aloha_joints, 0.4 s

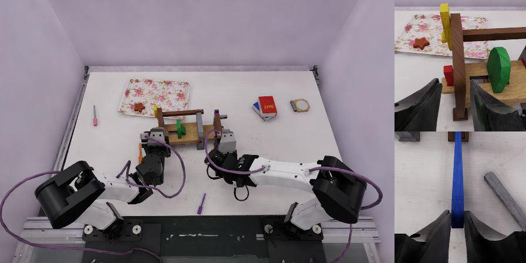R joints 60 84 44 -20 34 45, 221 -76 55, 70 6 -72, 9 -100 0, 14. L joints -49 80 14 66 -51 -1, 301 156 138, 100 2 0, 2 -100 0, 38. Camera -189 24 952, 53 -1 -85, 0 -100 0
[-0.863, 1.403, 0.244, 1.146, -0.883, -0.010, 0.44, 1.041, 1.471, 0.766, -0.350, 0.588, 0.784, 0.17]

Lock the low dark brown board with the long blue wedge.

[-0.863, 1.403, 0.244, 1.146, -0.883, -0.010, 0.44, 1.044, 1.470, 0.755, -0.337, 0.615, 0.787, 0.00]
